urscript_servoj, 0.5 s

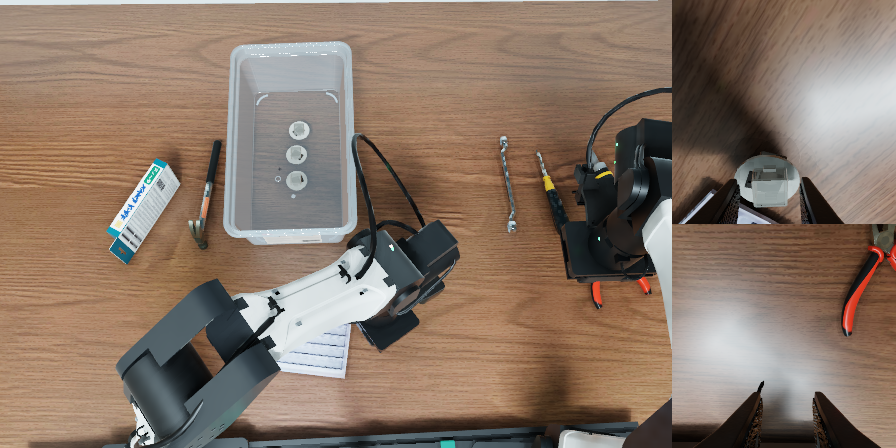R joints -9 86 68 -73 0 -12, 245 -290 142, -2 1 -100, 4 -100 -1, 25. L joints -56 113 71 -51 1 2, 200 -23 34, -3 1 -100, -82 -57 1, 29. Camera 24 4 926, 34 3 -94, 0 -100 -3
servoj([-0.1541, 1.5063, 1.1810, -1.2691, 0.0025, -0.2021]) # right
rq_move(191) # right
servoj([-0.9803, 1.9649, 1.2477, -0.8930, 0.0174, 0.0354]) # left
rq_move(181) # left

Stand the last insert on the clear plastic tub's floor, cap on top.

servoj([-0.9819, 1.9863, 1.2283, -0.8479, 0.0174, 0.0337]) # left
rq_move(136) # left
